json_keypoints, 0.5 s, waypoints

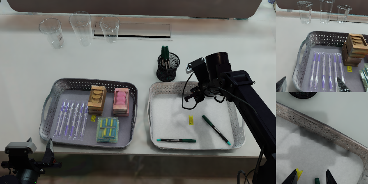R 445 -213 131, 41 11 -91, 46 -88 10, 32. L 230 303 160, 97 0 -25, 1 -100 6, 61. Camera 16 5 870, 49 0 -87, 3 -100 1
{"right": {"points": [396.2, -226.3, 239.3, 433.4, -190.0, 128.1, 457.5, -236.2, 133.3]}, "left": {"points": [113.5, 303.4, 189.2, 230.2, 262.3, 162.1, 229.4, 343.5, 157.2]}}

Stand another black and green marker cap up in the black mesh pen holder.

{"right": {"points": [354.7, -283.0, 228.9, 336.2, -262.4, 109.1, 369.5, -304.7, 108.8]}, "left": {"points": [113.5, 303.6, 189.2, 230.1, 261.7, 162.2, 229.4, 343.9, 157.2]}}
